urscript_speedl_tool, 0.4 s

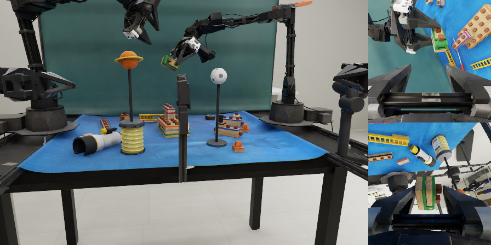R -33 -2 1010, -46 71 -53, 52 -27 -81, 42. L -110 -100 950, 49 63 60, -36 77 -52, 56. Camera 274, 0 22 98, 100 0 0

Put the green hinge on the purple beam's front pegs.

speedl(in_tool([-0.011, -0.006, -0.041, 0.02, -0.12, 0.12]), a=5) # right
rq_move(115) # right
speedl(in_tool([-0.001, 0.001, -0.001, 0.00, 0.00, 0.00]), a=5) # left
rq_move(0) # left
